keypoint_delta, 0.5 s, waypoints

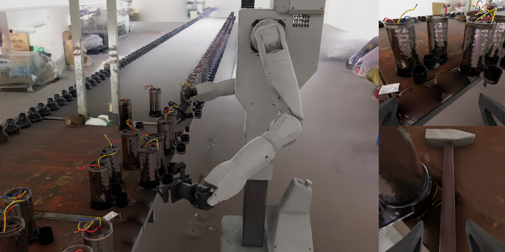R -100 786 2212, -52 76 -39, -60 0 80, 46. L -87 713 1283, -68 15 72, 73 0 68, 89. Base. Camera 879, 0 34 94, 100 0 0

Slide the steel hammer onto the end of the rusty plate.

R482560487497498497495498507 L500500500 B500500500
